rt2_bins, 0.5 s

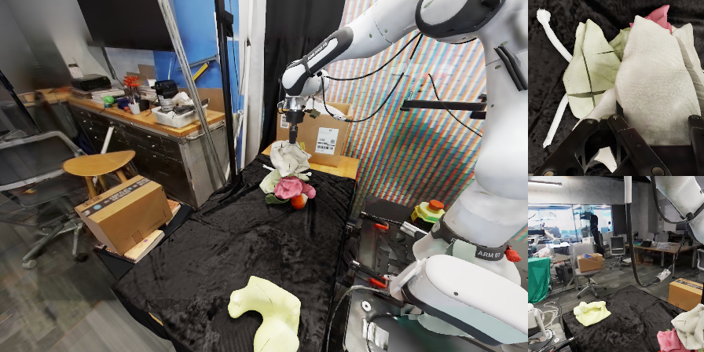R 571 -218 218, -11 22 -97, -33 91 24, 51. Camera 283 538 616, 41 -71 -57, -86 -51 2

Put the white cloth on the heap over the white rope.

0 127 124 93 128 127 136 218
